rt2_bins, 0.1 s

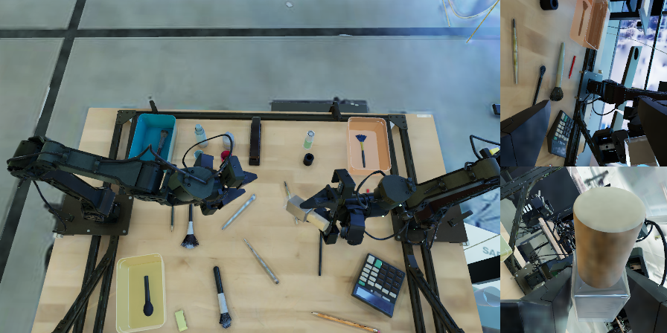R -65 -90 308, -14 98 16, 48 -7 88, 32. L 5 40 274, 31 -82 -48, 18 -45 88, 63. Camera -297 22 1046, 41 1 -91, 2 -100 0

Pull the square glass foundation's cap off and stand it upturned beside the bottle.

0 128 128 128 128 128 128 255 110 110 139 109 141 126 55
